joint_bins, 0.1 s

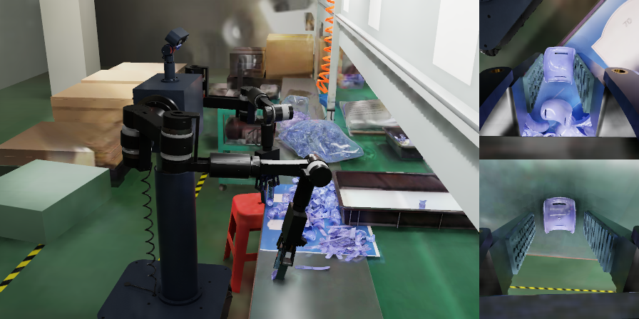R joints -5 42 -62 89 99 4, 487 -469 30, -24 -5 -97, 17 -99 1, 47. L joints 2 91 -66 94 -91 -23, 410 40 32, 2 4 -100, 70 71 4, 28. Torso joints 81. Base. Camera 540 -1768 856, -12 93 -34, 99 13 0

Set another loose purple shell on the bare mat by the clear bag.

129 128 128 128 129 128 145 125 128 128 125 127 128 62 128 128 128 128
